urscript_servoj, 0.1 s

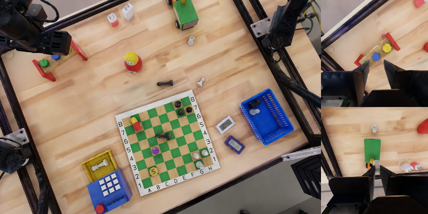R joints -43 106 94 -79 0 -129, 233 -215 151, 0 0 -100, 7 100 0, 10. L joints 45 106 87 -72 -1 -14, 238 220 117, -1 1 -100, -53 -85 -1, 34. Camera -115 16 704, 10 -5 -99, -42 -91 0
servoj([-0.7487, 1.8445, 1.6328, -1.3783, 0.0008, -2.2567]) # right
rq_move(225) # right
servoj([0.7770, 1.8533, 1.5138, -1.2494, -0.0130, -0.2455]) # left
rq_move(147) # left

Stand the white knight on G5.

servoj([-0.6687, 1.7996, 1.5691, -1.3562, -0.0029, -2.1916]) # right
rq_move(255) # right
rq_move(148) # left
